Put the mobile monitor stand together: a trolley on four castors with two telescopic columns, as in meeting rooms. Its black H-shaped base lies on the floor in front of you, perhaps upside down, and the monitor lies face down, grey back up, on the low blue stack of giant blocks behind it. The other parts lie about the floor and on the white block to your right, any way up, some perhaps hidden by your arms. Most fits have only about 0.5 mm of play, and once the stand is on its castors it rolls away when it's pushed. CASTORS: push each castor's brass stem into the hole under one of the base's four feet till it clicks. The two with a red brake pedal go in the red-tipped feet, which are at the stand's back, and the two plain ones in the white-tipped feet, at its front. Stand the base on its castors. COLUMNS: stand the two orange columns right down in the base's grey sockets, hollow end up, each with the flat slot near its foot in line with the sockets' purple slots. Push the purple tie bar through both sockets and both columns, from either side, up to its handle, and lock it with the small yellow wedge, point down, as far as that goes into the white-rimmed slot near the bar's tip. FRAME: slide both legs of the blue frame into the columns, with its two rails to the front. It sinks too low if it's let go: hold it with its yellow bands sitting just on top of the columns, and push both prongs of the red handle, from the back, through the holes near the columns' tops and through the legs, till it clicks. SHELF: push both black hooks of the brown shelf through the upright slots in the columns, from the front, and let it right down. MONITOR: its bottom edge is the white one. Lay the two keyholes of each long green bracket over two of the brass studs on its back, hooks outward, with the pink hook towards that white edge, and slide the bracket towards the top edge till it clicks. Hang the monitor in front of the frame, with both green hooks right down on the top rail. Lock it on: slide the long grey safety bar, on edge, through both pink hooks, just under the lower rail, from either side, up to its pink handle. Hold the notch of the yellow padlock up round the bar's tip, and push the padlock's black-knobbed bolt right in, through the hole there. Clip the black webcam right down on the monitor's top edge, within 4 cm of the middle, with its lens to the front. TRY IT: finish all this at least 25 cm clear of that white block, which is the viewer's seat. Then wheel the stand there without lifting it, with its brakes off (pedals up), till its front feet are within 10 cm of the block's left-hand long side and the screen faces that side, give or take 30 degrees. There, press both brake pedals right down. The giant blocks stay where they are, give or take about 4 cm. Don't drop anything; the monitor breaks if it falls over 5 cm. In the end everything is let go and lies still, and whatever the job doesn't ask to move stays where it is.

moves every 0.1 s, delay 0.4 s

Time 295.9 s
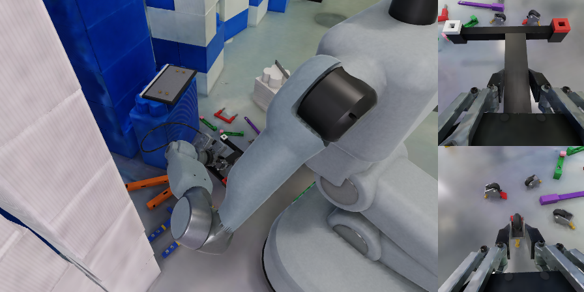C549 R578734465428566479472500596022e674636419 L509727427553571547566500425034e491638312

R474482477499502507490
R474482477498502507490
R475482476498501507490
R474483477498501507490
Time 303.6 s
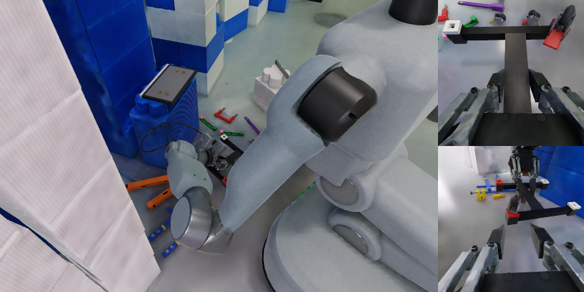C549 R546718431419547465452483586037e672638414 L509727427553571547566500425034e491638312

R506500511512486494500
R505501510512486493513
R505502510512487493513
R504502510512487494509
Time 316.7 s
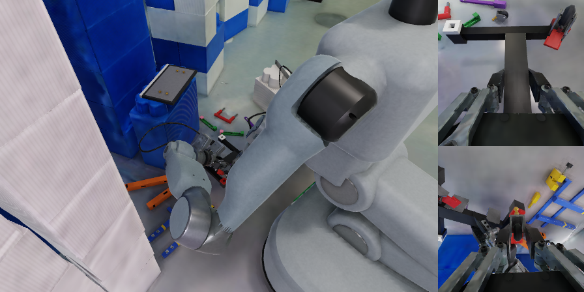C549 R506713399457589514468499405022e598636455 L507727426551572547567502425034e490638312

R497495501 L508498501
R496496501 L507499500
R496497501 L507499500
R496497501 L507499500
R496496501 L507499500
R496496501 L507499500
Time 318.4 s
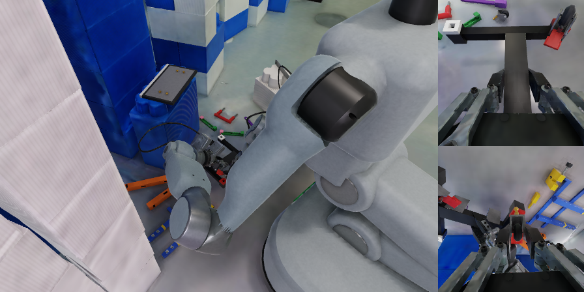C549 R506713399458590514468500405022e597636455 L507727426551572547567502426034e490638312

R498498500 L509498501
R498496500 L509498501
R498497501 L509498501
R497497501 L508499501
R496497500 L507499501
R496497500 L507499501
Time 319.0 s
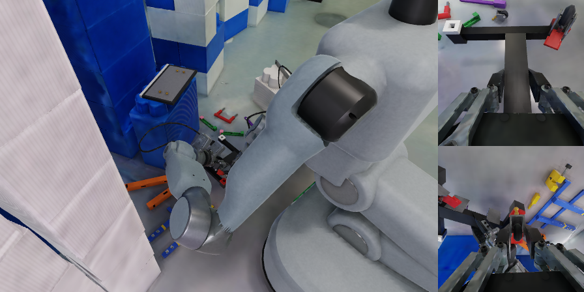C549 R506713399458590514468500405022e598635455 L507727426551572547566501425034e490638312

R496497501 L507499501
R496497500 L507499501
R496497500 L507499501
R496497500 L507499501
R500497499501493502490 L507499501
R503497498503486503490 L507499501
R504497499504483502490 L503500499
R501498497503483502490
R497497498503483502490 L497500500
R497498498503482502490 L497500500
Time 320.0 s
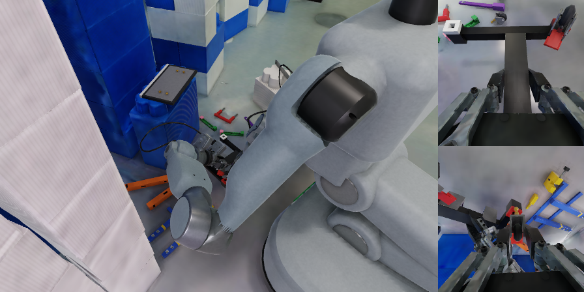C549 R507712398456589511478501403022e598633457 L510727427553571547566501425034e491638312

R495497498504482502490 L497500500
R496498499504483502490 L497500500
R494497499503485502490 L497500500
R495498501503487501490e483474513 L497500500
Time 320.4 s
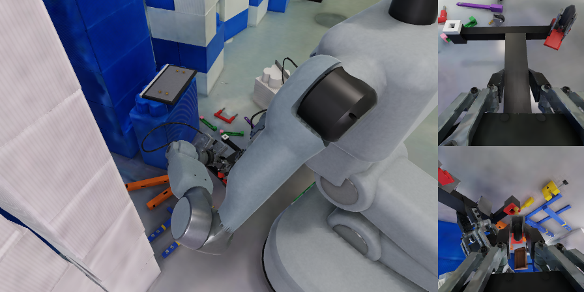C549 R506712396452588502503504400022e597627464 L510727426553571547565501424034e491638312

R494499504502493501490e483478509 L497500500
R493499505501497501490 L498500500
R495500504 L498500501
R494500504
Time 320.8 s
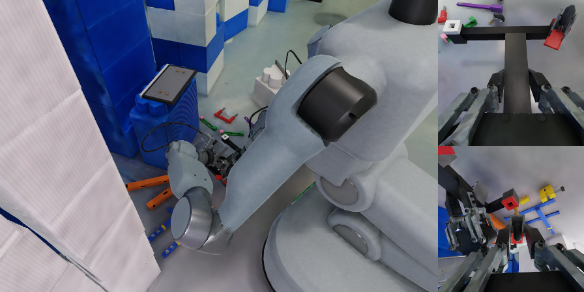C549 R504711395451587495525508403022e594620468 L510727426553571547565501424034e491638312

R495500502e492492501
R497499500e492493501
hold
hold
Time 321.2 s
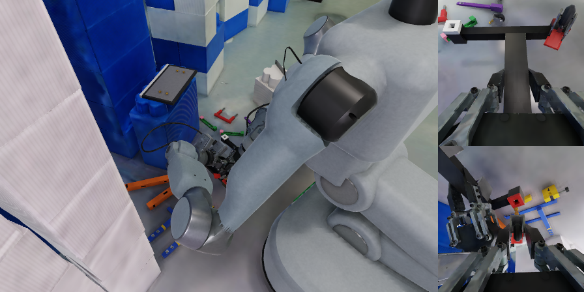C549 R502711398450587494527509404022e590615471 L510727426553571547566501425034e491638312

hold
hold
hold
hold
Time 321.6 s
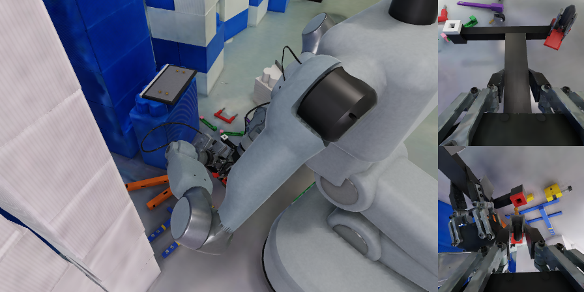C549 R501711398450586494527509404022e588613471 L509727426553571547566501425034e491638312

hold
R501501499500500498490
R502503499501500497490
R500503500501500497490
R501504500501500497490
R500504501e491494499
R499504501e492494500
R499504503500501500490
R500504502
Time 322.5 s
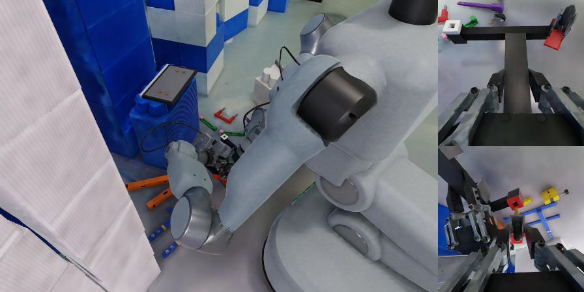C549 R503712397454589495528509404022e586613470 L510727426553571547566501425034e491638312

R501505501499502499490
R501506501499503499490
R500507501498507498490
R499508501497510498490
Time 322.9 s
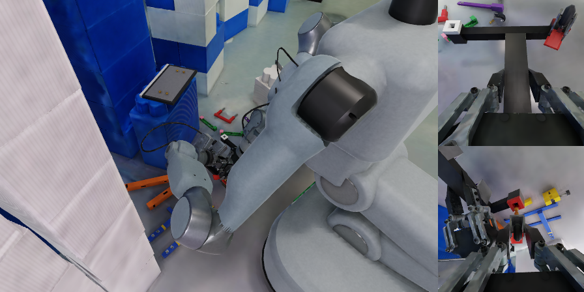C549 R502713397454589495527509404022e585612470 L510727426553571547566501425034e491638312

R499506500498507499490
R499505500498508499490
R498506500497511499490
R499505500498508499490
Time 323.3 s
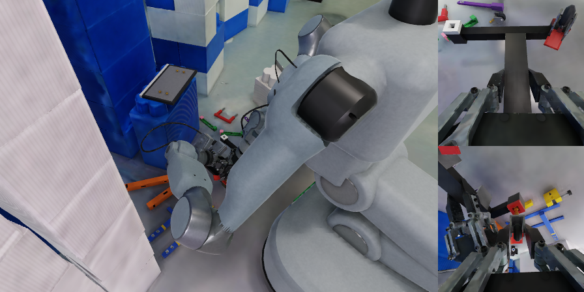C549 R502716398456590497518506402022e586615468 L509727426553571547566501425034e491638312

R499505499498506499490
R498505500498507499490
R499504499499505500490
R499503499
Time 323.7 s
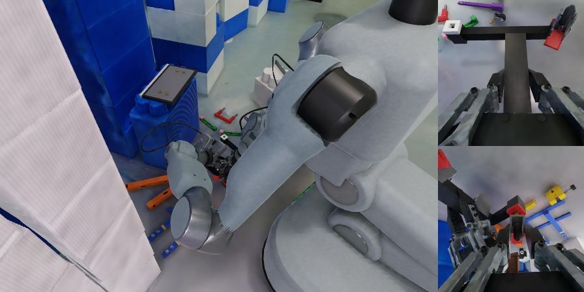C549 R502718399457590500507503400022e587619466 L509727426553571547566501425034e491638312

R499503499499501500490e506509496
R499503499e507510495
R499503499499502500490
R499502499499502500490
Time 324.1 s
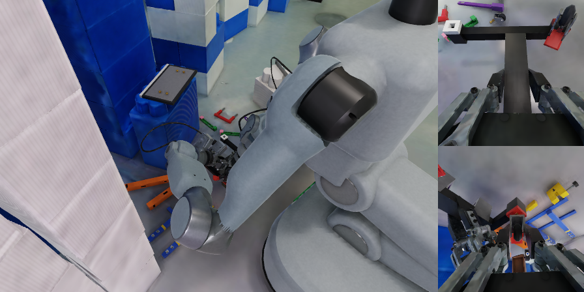C549 R502719399458591501501502400022e588622464 L509727426553571547566501425034e491638312

hold
hold
hold
hold
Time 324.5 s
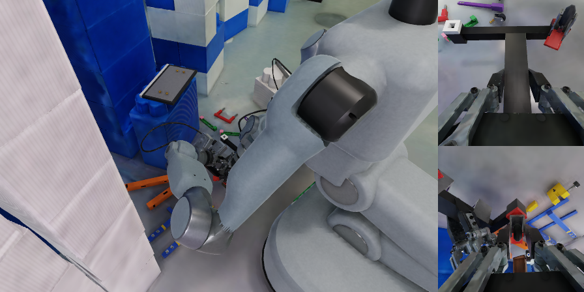C549 R502720399458591502499501400022e589624464 L509727426553571547566501425034e491638312

hold
R499500499500500500514
R499500499500500500509
R500501499500500500507
L499501499
L499501499
L499501499
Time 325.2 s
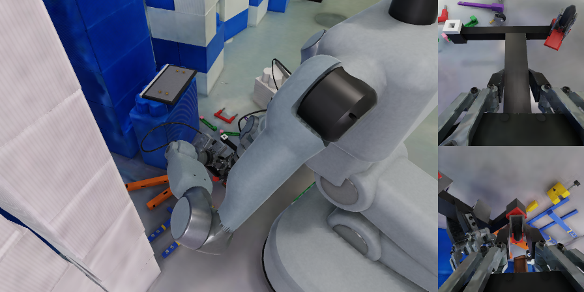C549 R502720399458591501499501400030e589624463 L510727427553571547566501425034e491638312

R507487501 L499501499
R513473501 L499501499
R516465502499501499500 L499501499
R516465504499502499500
R517473515498505497500
R519481523497508495500
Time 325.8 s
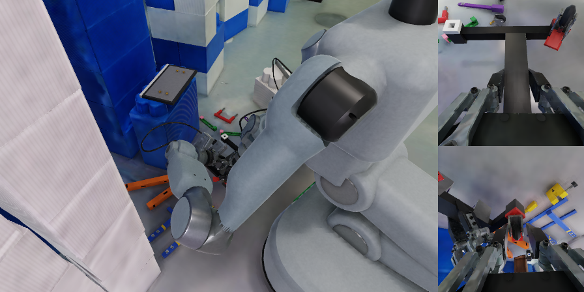C549 R505716399458591502498501400030e591623465 L510727427553571547566501425034e491638312

R515486526498508496500
R513491526498508496500
R515496531498509495500
R515497536498509495500e516481516
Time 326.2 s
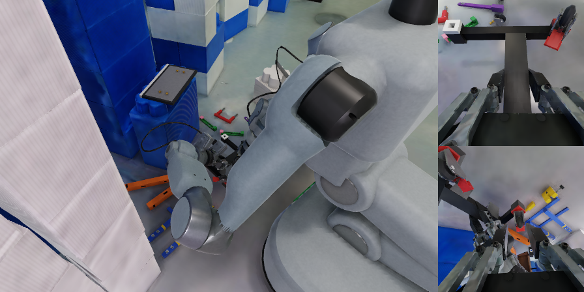C549 R513706404464593502491499400030e597619470 L510727427553571547566501425034e491638312

R508497522499505497500e506483512
R506500523500505497520
R511505528498507495520
R513506539498509495514
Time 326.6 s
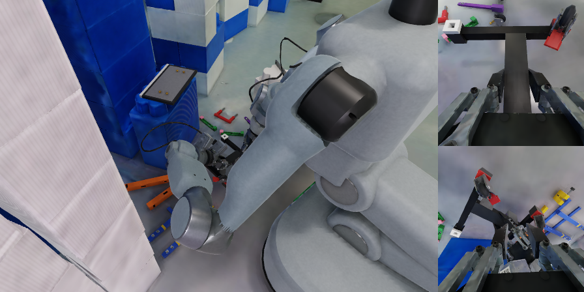C549 R520704415471596502478496402030e604615475 L510727427553571547566501425034e491638312

R506502525499505497500
R506504523499505497500
R509508528498507496500
R512511539499508495500e511486508
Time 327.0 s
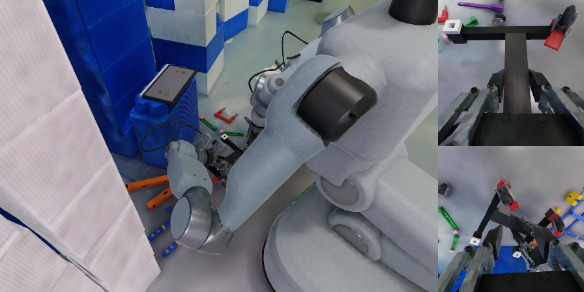C549 R524705426477597502469495405049e608610479 L510727427553571547566501425034e491638312

R506506525500505497500e503487506
R506507525500505497500
R509512527498506496500
R511515537499508495500
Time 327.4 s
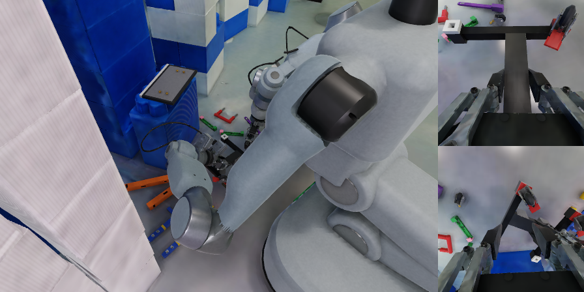C549 R528708435482598501461494408049e613607481 L510727427553571547566501425034e491638312

R506508524500506497500
R505510522499506497500
R508515526498507495500e497491503
R511519534498508494500e496491504
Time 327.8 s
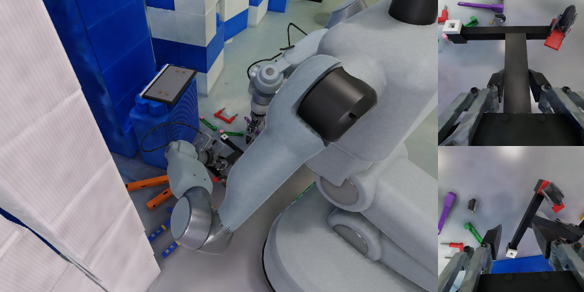C549 R531713446488599501454495411049e615604482 L510727427553571547566501425034e491638312

R506511524500505497500
R505514521500506497500
R508520522498507495500
R510523526498508494500e489499499
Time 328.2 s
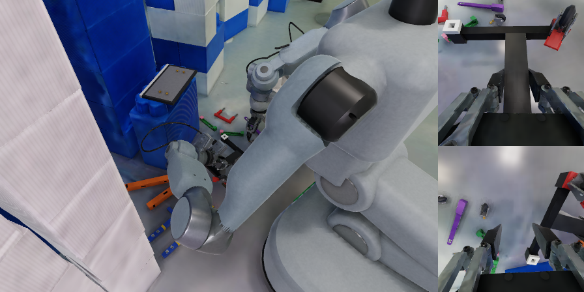C549 R534718455494600498446495416049e615603483 L510727427553571547566501425034e491638312

R506516518499506496500e489495501
R504513515500505497500
R503514512499505497500
R505515510499504497500
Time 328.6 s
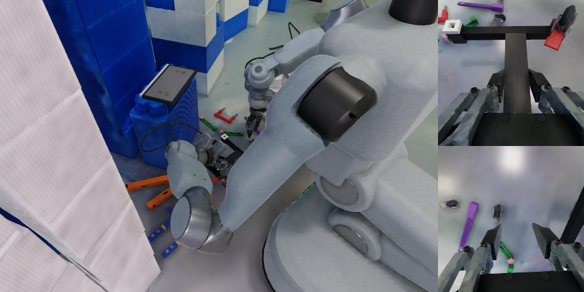C549 R537725463499600496438497422049e613603482 L510727427553571547566501425034e491638312

R505512507499503497500
R504510505499503498500e490496500
R502508505499503499500e489493501
R502505508500502498500
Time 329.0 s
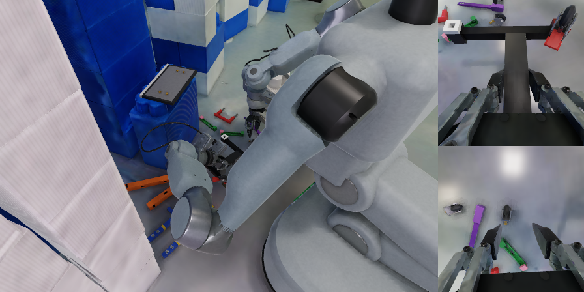C549 R538731468503600496433499426049e609603482 L510727427553571547566501425034e491638312

R502505507
R501506505500502499500
R503507504499502498500
R502504501e493496500
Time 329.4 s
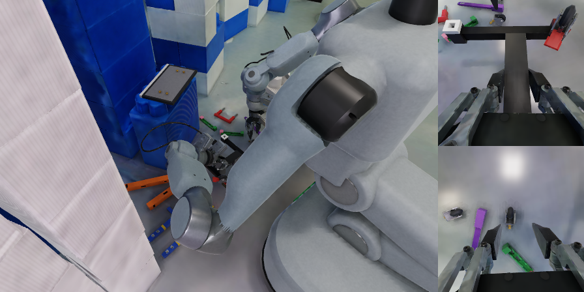C549 R540734470505600494430499428049e606603482 L510727427553571547566501425034e491638312

Re495495501
R500499502
R499499502
hold
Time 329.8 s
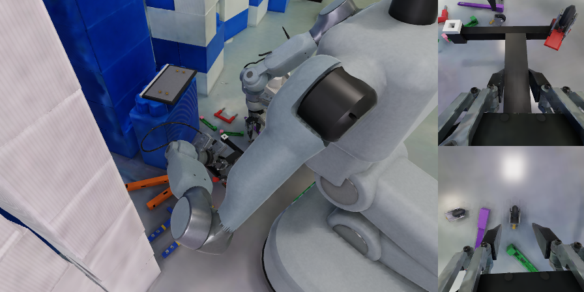C549 R540737471507599493429500430049e605604481 L510727427553571547566501425034e491638312

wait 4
R501509499500503500500
R503516499500505500500
R505515498500505499500
R503513498500503499500
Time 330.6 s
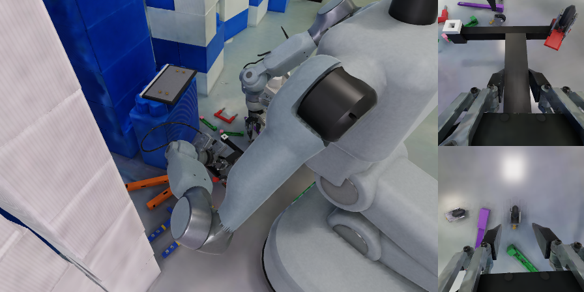C549 R540736471507599493429500430049e604603481 L510727427553571547566501425034e491638312

R501511499
R502511499e493501498
R502507500e494498500
R502506501
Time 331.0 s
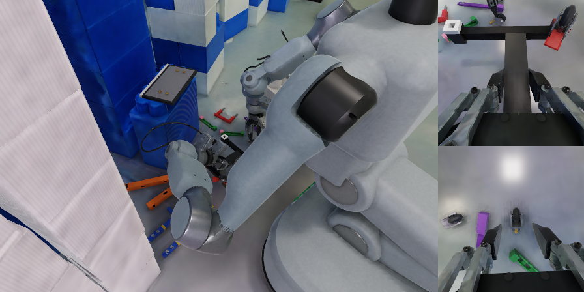C549 R541741471507599493425501434049e603605480 L510727427553571547566501425034e491638312

R500506501
R501508500
R502509499
R503506499
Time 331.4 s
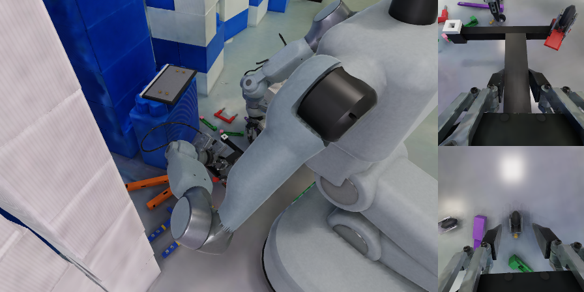C549 R541744471507599493425501434049e601607479 L510727427553571547566501425034e491638312

R502503499500501500460e496497500
R501502500500501500460e496496501
R501500501500500500462
R500500501500500500479
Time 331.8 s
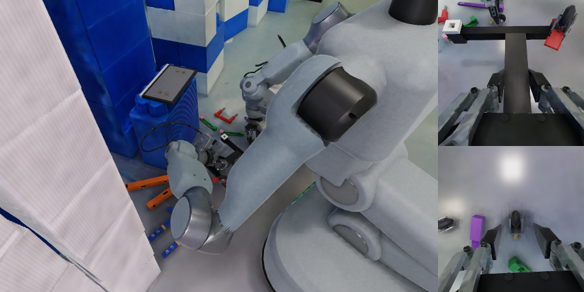C549 R541747471507599493425501434049e599607478 L510727427553571547566501425034e491638312

R501500501500500500479
R501500501500500500479
hold
hold
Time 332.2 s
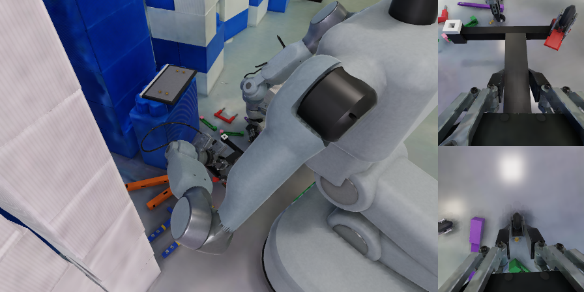C549 R541747470507599492424500435022e599606479 L510727427553571547566501425034e491638312

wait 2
R500485500
R499470500499501500490
R490464497496506501490
R485466493493510501490
R481470491491513501490
R479472492490514502490
R477473492490515502490
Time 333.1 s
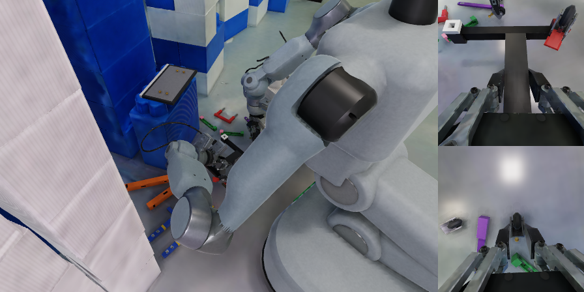C549 R541738470507599490422499438022e601602481 L510727427553571547566501425034e491638312

R477474492490516501490
R475477491489515501490
R475478491489515501490
R474480490490516501490
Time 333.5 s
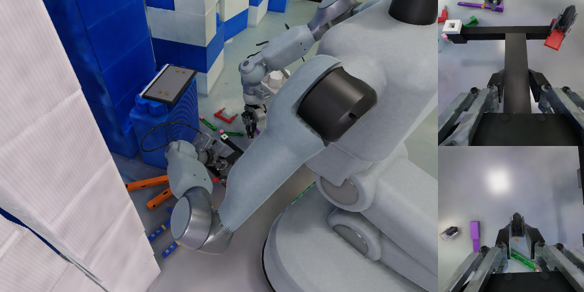C549 R534727465502597474411490456022e603599483 L510727427553571547566501425034e491638312

R473481487490515501490
R474483485489515501490
R474485485489515501490
R474487484489515501490
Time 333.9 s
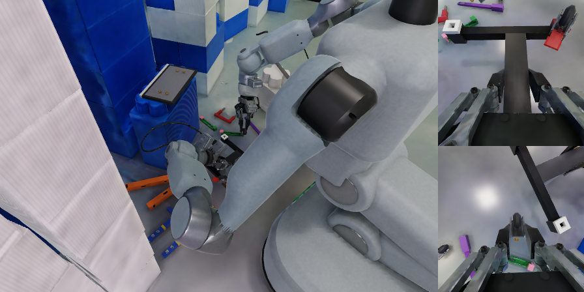C549 R524717461493591460404483479022e603599483 L510727427553571547566501425034e491638312

R473488483489515501490e502516494
R472489482489515500490e502518493
R472490481489516501490
R471491480489515501490
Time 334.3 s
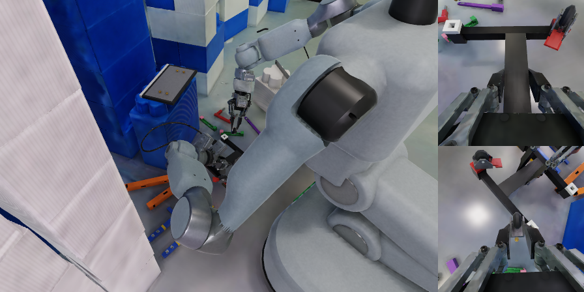C549 R513710455481584449402480504022e603601482 L510727427553571547566501425034e491638312

R473493480488515501490
R472494480488515501490
R473496480489515501490
R473498479489515501490
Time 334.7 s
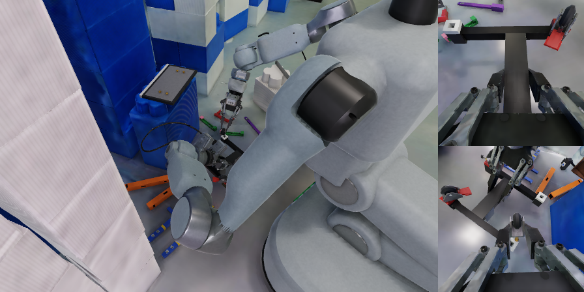C549 R501706448468575442406482529022e604607480 L510727427553571547566501425034e491638312

R474499477488515501490e503524486
R474501477488515500490e503527484
R476501478489514501490
R484500485493508501490
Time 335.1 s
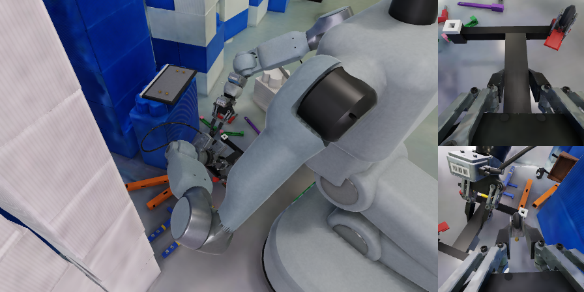C549 R489704441453565440416486552022e604613476 L510727427553571547566501425034e491638312

R489503488494506500490
R487504490494508500490
R489506488494507500490
R493505491496504500490
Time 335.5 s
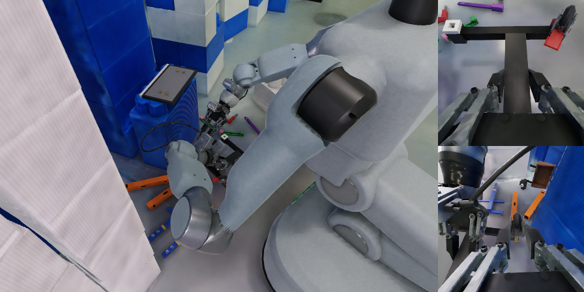C549 R481704434442556442426494567022e605621471 L510727427553571547566501425034e491638312

R496505495498502500490
R498507497498502500490
R498508497
R498508497
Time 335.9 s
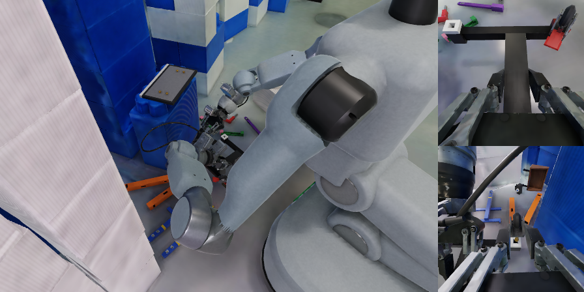C549 R476706431436552443433498574022e604624468 L510727427553571547566501425034e491638312

R498507497
R499508497499501500490
R500506497
R501503497
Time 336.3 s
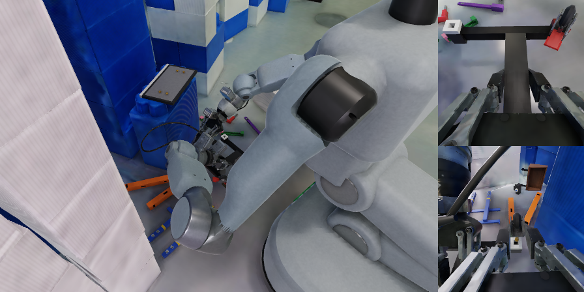C549 R475708431435552444434499575022e603626467 L510727427553571547566501425034e491638312

R500500498
R500500497
R500500497
R500500497
